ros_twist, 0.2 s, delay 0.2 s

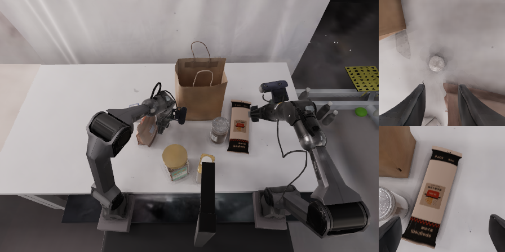R 267 -251 238, 55 8 -83, 14 -99 0, 86. L 338 128 60, 23 11 -97, -96 18 -21, 30. Camera -183 14 900, 51 0 -86, 0 -100 0

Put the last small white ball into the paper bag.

right_twist: {linear: {x: 0.000, y: 0.000, z: 0.000}, angular: {x: 0.00, y: 0.00, z: 0.00}}
right_gripper: {position: 0.086}
left_twist: {linear: {x: 0.008, y: -0.004, z: -0.053}, angular: {x: 0.00, y: 0.00, z: 0.00}}
left_gripper: {position: 0.030}
